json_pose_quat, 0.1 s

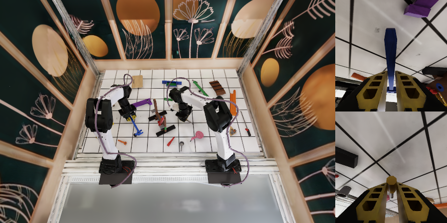R 295 -104 45, -10 -15 -98, 82 -57 1, 15. L 295 247 49, -23 -13 -97, 52 -86 -1, 12. Camera -182 3 951, 51 1 -86, -1 -100 -1
{"right": {"position": [0.295, -0.104, 0.045], "rotation": [0.046, 0.882, 0.461, -0.078], "gripper": 0.015}, "left": {"position": [0.295, 0.247, 0.049], "rotation": [0.030, 0.955, 0.267, -0.128], "gripper": 0.012}}

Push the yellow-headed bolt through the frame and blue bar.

{"right": {"position": [0.292, -0.106, 0.048], "rotation": [0.049, 0.881, 0.461, -0.088], "gripper": 0.000}, "left": {"rotation": [0.029, 0.955, 0.267, -0.128], "gripper": 0.000}}
